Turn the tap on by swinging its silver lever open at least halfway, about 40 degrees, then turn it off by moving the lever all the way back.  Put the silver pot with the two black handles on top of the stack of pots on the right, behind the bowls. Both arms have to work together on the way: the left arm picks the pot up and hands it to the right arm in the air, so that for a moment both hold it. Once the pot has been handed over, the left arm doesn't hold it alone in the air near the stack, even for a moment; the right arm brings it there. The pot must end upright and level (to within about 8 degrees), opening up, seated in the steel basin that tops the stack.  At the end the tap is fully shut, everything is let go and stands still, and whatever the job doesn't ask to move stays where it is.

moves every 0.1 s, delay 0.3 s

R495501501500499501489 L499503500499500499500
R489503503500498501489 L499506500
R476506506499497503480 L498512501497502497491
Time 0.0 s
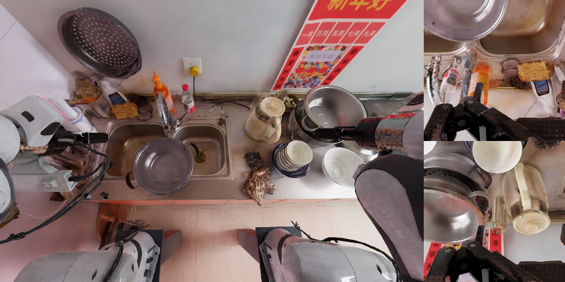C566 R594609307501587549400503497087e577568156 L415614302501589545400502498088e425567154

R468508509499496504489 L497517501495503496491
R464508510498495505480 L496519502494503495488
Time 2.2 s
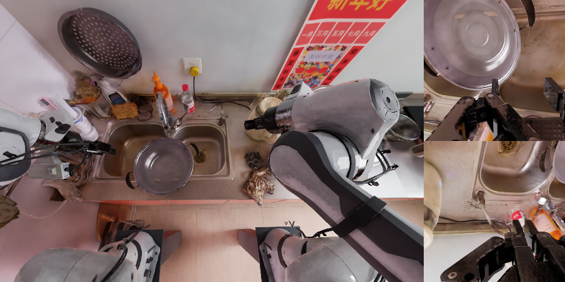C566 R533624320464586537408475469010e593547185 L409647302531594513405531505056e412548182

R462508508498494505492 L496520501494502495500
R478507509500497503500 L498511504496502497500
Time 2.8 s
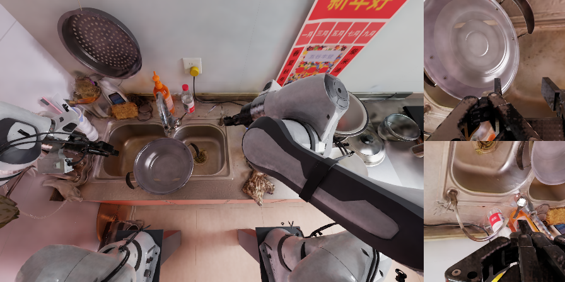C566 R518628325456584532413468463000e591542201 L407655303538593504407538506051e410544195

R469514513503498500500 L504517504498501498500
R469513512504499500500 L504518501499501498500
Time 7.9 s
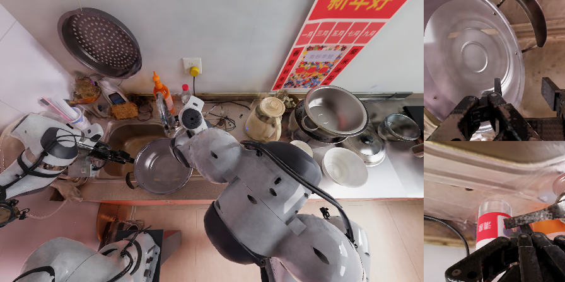C566 R471687373481580557406501467000e525575255 L414677303543590498410543506051e413541217

R503486492499499500500
R502484492
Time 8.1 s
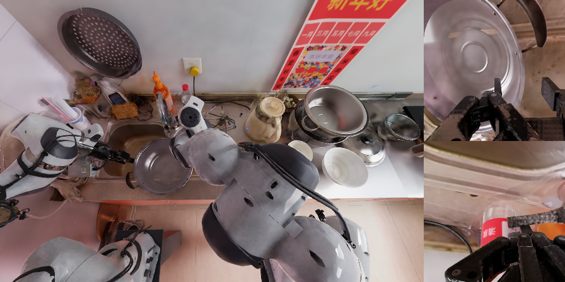C566 R473688373484581556405502469000e524575255 L414677303543590498410543506051e413541217

R504489493
R502497497
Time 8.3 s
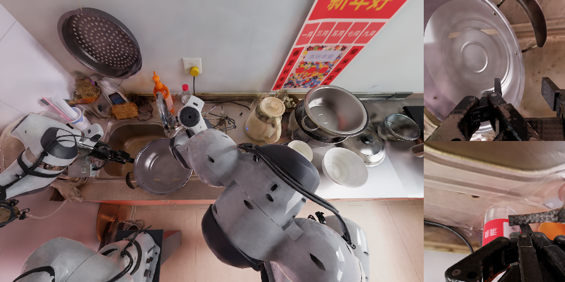C566 R473687372484582555405503469000e524574254 L414677303543590498410543506051e413541217

hold
hold
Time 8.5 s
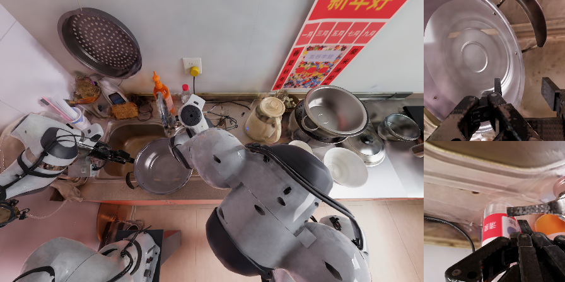C566 R474684371483582555405502468000e526572253 L414677303543590498410543506051e413541217

hold
hold
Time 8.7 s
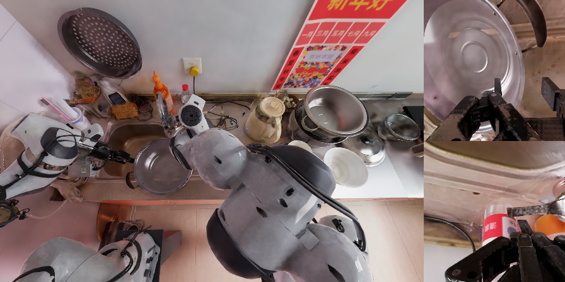C566 R474684370483582554405502468000e526571252 L414677303543590498410543506051e413541217

hold
hold
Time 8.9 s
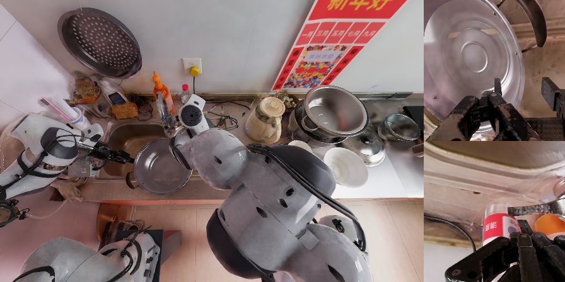C566 R474684370483582555405502468000e526571252 L414677303543590498410543506051e413541217

hold
hold
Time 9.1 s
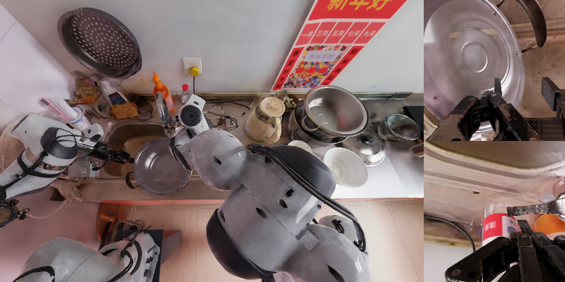C566 R474684370483582555405502468000e526571252 L414677303543590498410543506051e413541217

hold
R502502495498499499500
R504505490496498498500
R506510482493497496500
R508513479491496495500
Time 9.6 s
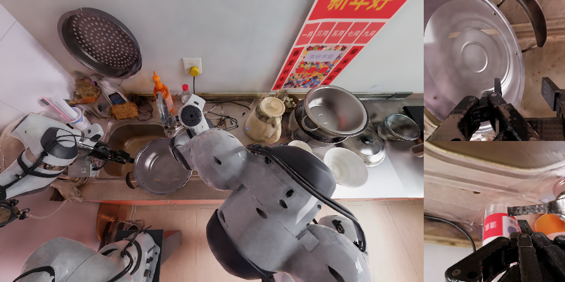C566 R474684370484582554405502468000e526571252 L414677303543590498410543506051e413541217

R505516487492496496500
R501517498495497497500
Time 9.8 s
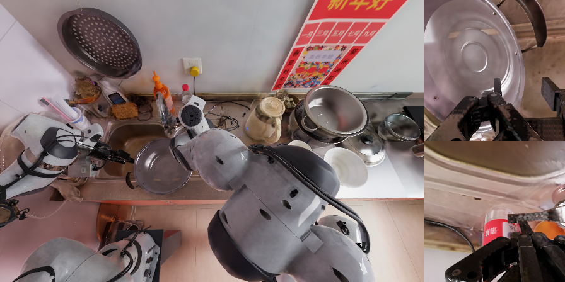C566 R475685367485584551406503466000e527570251 L414677303543590498410543506051e413541217

R498516509498498497500
R494513513500498498500
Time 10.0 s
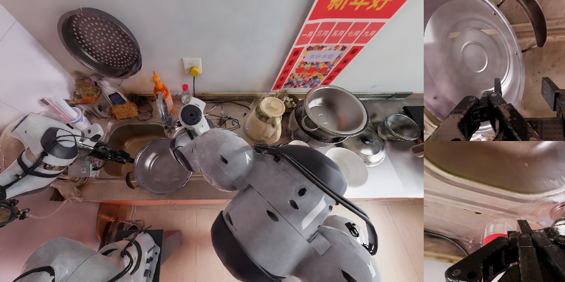C566 R477688363486588545407504464000e528568252 L414677303543590498410543506051e413541217

R493500513502499499500
R497490514503499500500
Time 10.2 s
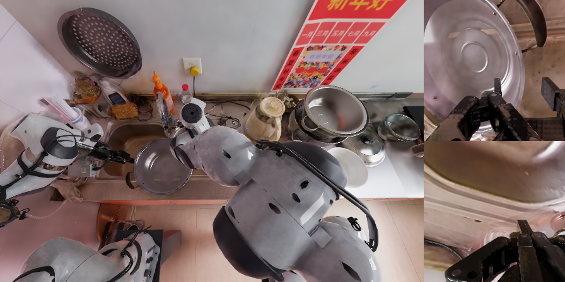C566 R477691363488590543408505462000e528569253 L414677303543590498410543506051e413541217

R496484511506500500500
R495483510507501500500
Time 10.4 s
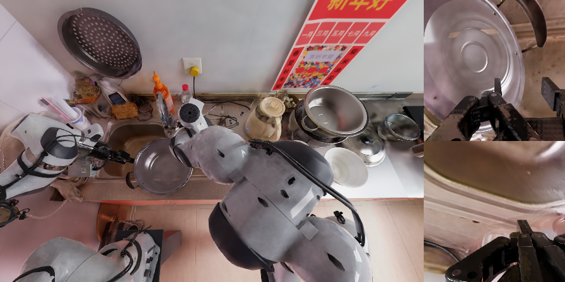C566 R476693365488589543408507461000e527572255 L414677303543590498410543506051e413541217

R493485506507501499500
R491487505505500499500
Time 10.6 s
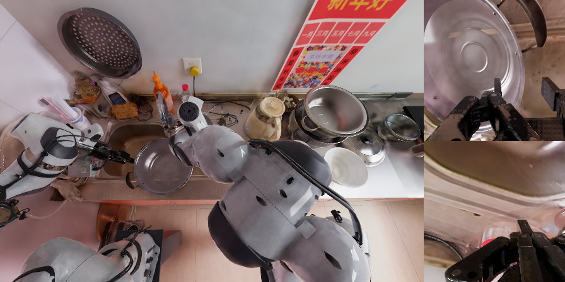C566 R475691367488588545408508461000e527572255 L414677303543590498410543506051e413541217

R492491504503500500500
R494494504
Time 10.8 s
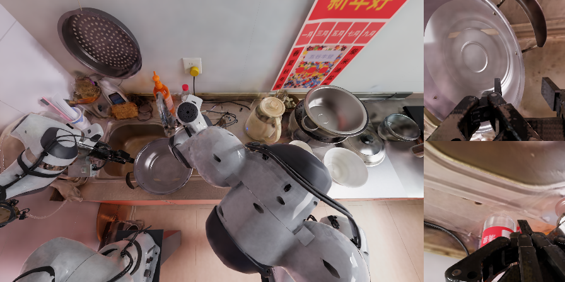C566 R474688369488586550408510462000e525572253 L414677303543590498410543506051e413541217

R496497504
R496497504
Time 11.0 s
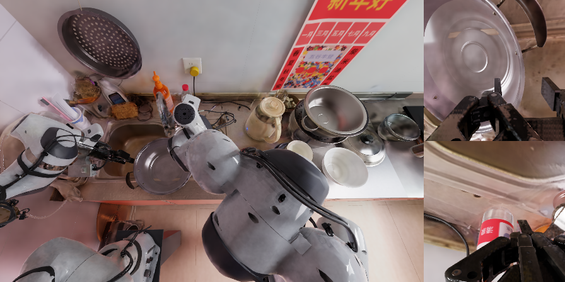C566 R473685369489585552408511462000e524572251 L414677303543590498410543506051e413541217

R496497504
R496497504
